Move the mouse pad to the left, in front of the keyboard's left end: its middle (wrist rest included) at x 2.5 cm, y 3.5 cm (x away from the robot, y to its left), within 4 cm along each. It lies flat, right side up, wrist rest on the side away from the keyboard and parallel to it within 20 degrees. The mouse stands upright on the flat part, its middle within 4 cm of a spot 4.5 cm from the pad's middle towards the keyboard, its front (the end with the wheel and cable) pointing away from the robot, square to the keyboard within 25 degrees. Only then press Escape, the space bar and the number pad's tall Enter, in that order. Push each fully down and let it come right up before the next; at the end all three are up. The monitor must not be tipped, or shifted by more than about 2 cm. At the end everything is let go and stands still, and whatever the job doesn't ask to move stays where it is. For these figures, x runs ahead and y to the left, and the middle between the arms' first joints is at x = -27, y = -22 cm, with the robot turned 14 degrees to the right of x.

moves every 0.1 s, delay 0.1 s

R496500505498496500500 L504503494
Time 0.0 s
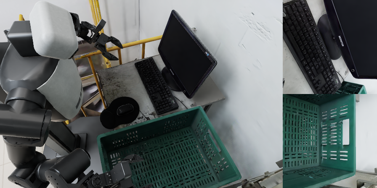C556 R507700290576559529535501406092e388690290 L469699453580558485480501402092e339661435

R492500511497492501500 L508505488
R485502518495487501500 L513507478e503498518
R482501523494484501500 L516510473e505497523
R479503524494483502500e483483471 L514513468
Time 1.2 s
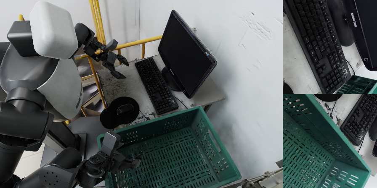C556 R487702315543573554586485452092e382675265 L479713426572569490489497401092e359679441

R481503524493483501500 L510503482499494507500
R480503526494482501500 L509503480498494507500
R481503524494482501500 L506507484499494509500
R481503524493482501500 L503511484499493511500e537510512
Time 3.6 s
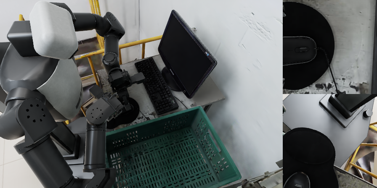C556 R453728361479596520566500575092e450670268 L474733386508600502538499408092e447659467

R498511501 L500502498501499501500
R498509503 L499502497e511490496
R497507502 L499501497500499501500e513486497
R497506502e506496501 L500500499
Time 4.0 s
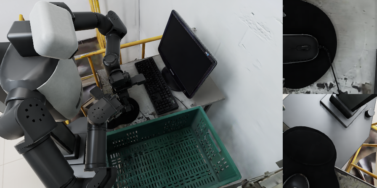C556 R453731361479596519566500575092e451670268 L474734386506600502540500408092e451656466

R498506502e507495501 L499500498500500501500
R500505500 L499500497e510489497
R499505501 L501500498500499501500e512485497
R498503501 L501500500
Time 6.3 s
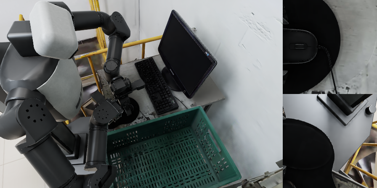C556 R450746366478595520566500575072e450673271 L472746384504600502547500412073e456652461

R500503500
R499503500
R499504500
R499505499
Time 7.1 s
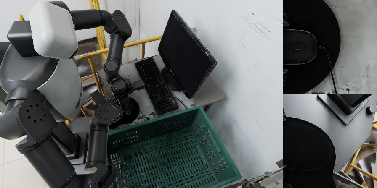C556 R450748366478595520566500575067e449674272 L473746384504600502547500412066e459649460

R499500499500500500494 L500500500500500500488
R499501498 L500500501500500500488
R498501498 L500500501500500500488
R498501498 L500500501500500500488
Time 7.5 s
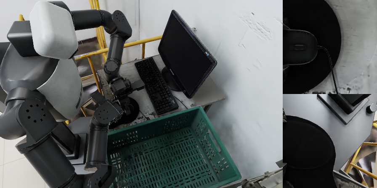C556 R451748366478595521566499575063e449673272 L473746384504600502547500412056e459649460

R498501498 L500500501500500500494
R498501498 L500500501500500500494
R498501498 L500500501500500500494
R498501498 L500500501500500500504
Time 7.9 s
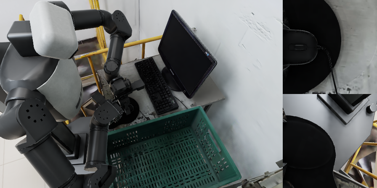C556 R450748366478595520566499575063e449673272 L473746384504600502547500412056e459649461

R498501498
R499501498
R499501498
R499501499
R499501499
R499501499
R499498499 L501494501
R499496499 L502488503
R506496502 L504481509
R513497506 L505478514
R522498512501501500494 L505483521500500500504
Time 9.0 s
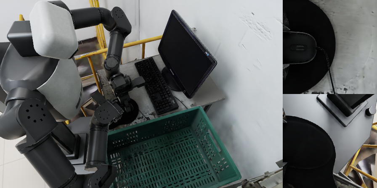C556 R451748366476595519566501575062e451673273 L473740388504600502546500411051e457645465

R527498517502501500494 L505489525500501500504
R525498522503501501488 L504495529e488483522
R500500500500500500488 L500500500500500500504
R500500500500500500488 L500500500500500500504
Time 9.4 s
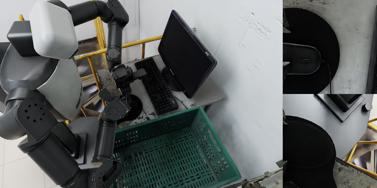C556 R456747371475595521566500575054e453674277 L475737395505600502546500411045e454640471

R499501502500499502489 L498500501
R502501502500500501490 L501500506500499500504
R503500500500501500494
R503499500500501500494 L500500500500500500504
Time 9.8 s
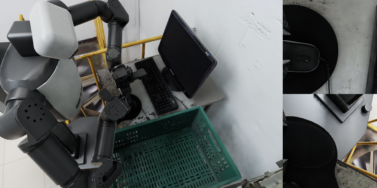C556 R455747371473594521565502576052e453674276 L475737395505600501545499411039e454640471

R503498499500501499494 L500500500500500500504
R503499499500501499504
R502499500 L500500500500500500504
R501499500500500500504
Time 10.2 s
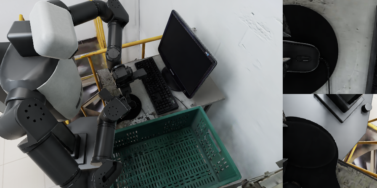C556 R456746371474594521566502575050e453674276 L475737395505600501545499411032e454640471

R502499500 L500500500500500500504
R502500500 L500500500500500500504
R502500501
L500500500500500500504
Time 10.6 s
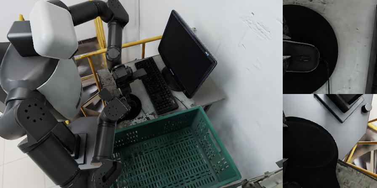C556 R456746371473594521566502575049e453674276 L475737395505600501545499411025e454640471

hold
L500500500500500500504
L500500500500500500504
hold
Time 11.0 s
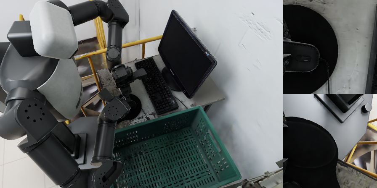C556 R456746371473594521566502576049e453674276 L475737395505600501545499411019e454640471

L499500500500500500504
hold
L500500500500500500504
L501500501500500500504
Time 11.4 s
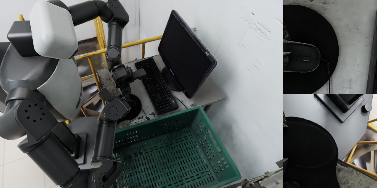C556 R456746371473594521566502576049e453674276 L475737395505600501545499411013e454640471

hold
L501500501501500500504
hold
L500500500500500500504
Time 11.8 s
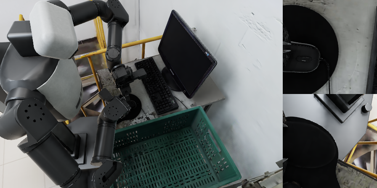C556 R456746371473594521566502576049e453674276 L475737395505600501545499411007e454640471

L500500500500500500504
hold
L500500500500500500504
hold
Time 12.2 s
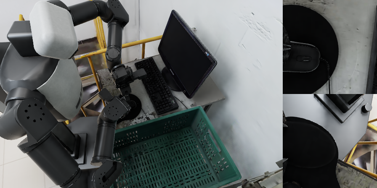C556 R456746371473594521566502576049e453674276 L475737395505600501545499411000e454640471

L500500500500500500504
hold
L501498500
L501496499
L501495499500500500540
L501495498500500500540
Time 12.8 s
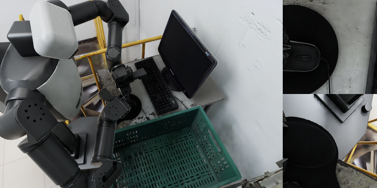C556 R456746371473594521566502576049e453674276 L475736395505600501545499411008e454639471

L502495497501500500540
L502495496501500500540
L502496495500500500540
L502497495500500500540e508493494
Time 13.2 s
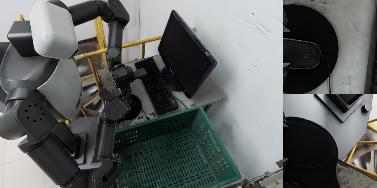C556 R456746371473594521566502576049e453674276 L475734394505600502545500411064e456639470

L502499497500501500528e508492494
L502499497501501500516
L501500496501500500506
L502500497
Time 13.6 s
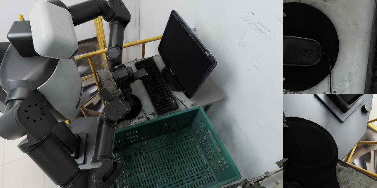C556 R456746371473594521566502576049e453674276 L476734393504600502544500410092e457637468

L503501497
L503501496501501500500
L501501496
hold
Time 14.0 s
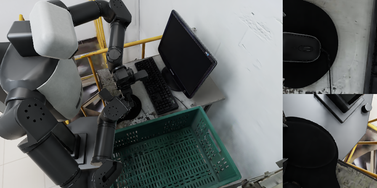C556 R456746371473594521566502576049e453674276 L477734391505600503543500410093e459637467

hold
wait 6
L500509501500503500500
L500517501500505500500
L499516502500504500500
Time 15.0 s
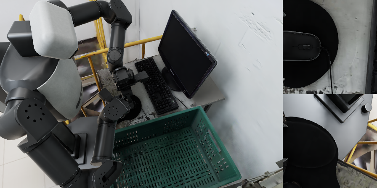C556 R456746371473594521566502576049e453674276 L477737391505600503540500408093e459638466

L499513501500502500494
L499512500500501500494
L499511500500501500488
L499509501500501500488
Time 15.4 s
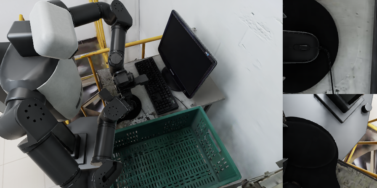C556 R456746371473594521566502576049e453674276 L476742391505600502538500408086e459640465

L500508501500501500490
L500507500500501500495
L500504500
L500504500
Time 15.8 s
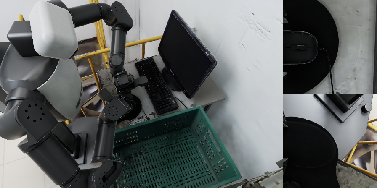C556 R456746371473594521566502576049e453674276 L476744391505600503538501407077e459641464

L500505500
L500506500
L499504500500500500494
L500501500500500500494
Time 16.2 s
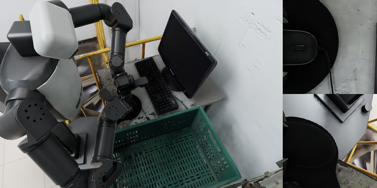C556 R456746371473594521566502576049e453674276 L476746391504600503538501407076e459641464

L500500500500500500488
L500500500500500500488
L500500500500500500488
L500500500500500500488
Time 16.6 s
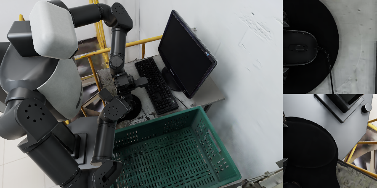C556 R456746371473594521566502576049e453674276 L476746391504600503538501407061e459642464

L500500500500500500488
L500500500500500500488
L500500500500500500488
L500500500500500500494
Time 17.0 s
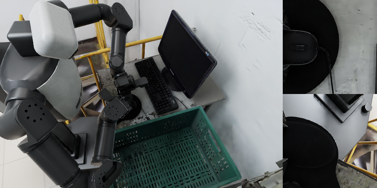C556 R456746371473594521566502576049e453674276 L476746391504600503538501407056e459642464

L500500500500500500494
L500500500500500500494
L500500500500500500504
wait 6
L502498504
R502501500 L504496508
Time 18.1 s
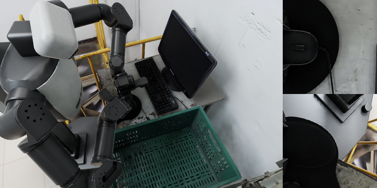C556 R456746371473594521566502576049e453674277 L476746392504600503537501407056e459641465

R504501506 L507494518
R506501512501501501500 L507493525
R506500521503501502500 L504495530
R507500527504502503500 L502497529
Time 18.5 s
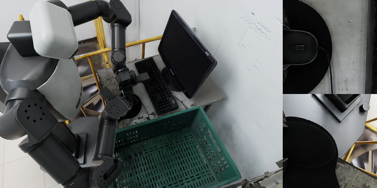C556 R456746375471593522565502576048e454675280 L478744400504600503537501407056e455638471

R504501529505502503500 L500499528
R501501529505502503504 L499499529e477497522
R498501528505502504500 L497499530e475498522
R499501528505502503500 L496499529
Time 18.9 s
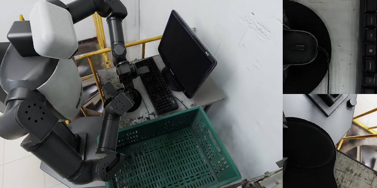C556 R455746386466590528566502575047e454677286 L478744410504600503537501407056e448635478

R500502528505503503500 L496499528
R499502529505503503500 L497499528
R497502527504502504500 L496499528500501499500
R496502527504502504500 L495499529
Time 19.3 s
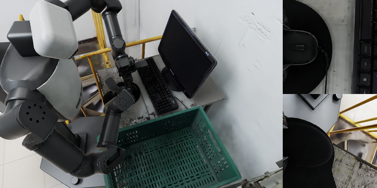C556 R452746399461585536568500574045e453680294 L475744423505600502536501407056e438633485

R496502526504503504500 L494499529e472498515
R496502527504502504500 L495499528e472499513
R496501527504502504500 L495500529
R496501527505502504500 L495500529
